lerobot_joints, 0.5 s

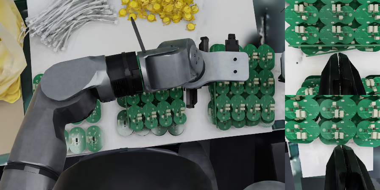R joints -45 -85 72 27 35 -25 62, 215 -282 53, 3 43 -90, 100 -7 0, 0. L joints -84 2 -72 18 -45 64 -27, 221 -139 55, -4 -43 -90, -100 7 1, 0. Camera 100 -2 726, 15 -1 -99, -6 -100 0
{"right_j1.pos": -44.9, "right_j2.pos": -85.3, "right_j3.pos": 71.7, "right_j4.pos": 27.2, "right_j5.pos": 34.8, "right_j6.pos": -25.1, "right_j7.pos": 61.5, "right_grip.pos": 0, "left_j1.pos": -83.6, "left_j2.pos": 2.2, "left_j3.pos": -71.7, "left_j4.pos": 18.4, "left_j5.pos": -45.1, "left_j6.pos": 63.5, "left_j7.pos": -26.7, "left_grip.pos": 0}

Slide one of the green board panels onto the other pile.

{"right_j1.pos": -43.7, "right_j2.pos": -82.1, "right_j3.pos": 72.6, "right_j4.pos": 29.4, "right_j5.pos": 32.7, "right_j6.pos": -25.8, "right_j7.pos": 59.0, "right_grip.pos": 0, "left_j1.pos": -81.4, "left_j2.pos": 0.2, "left_j3.pos": -74.2, "left_j4.pos": 22.8, "left_j5.pos": -43.0, "left_j6.pos": 59.9, "left_j7.pos": -26.7, "left_grip.pos": 0}
